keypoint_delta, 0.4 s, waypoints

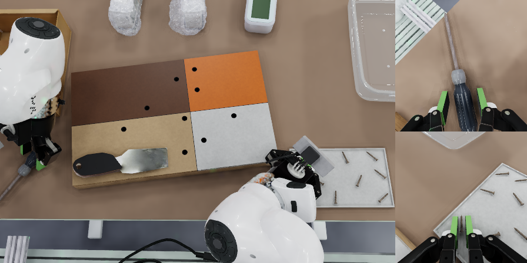R 212 837 229, 57 61 54, 69 0 -73, 14. L -386 836 245, -33 87 -37, -73 0 68, 48. Camera 856, -3 94 34, 100 3 0

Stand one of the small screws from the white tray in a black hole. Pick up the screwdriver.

R499502499510500490490500511 L500502500532499471467500530
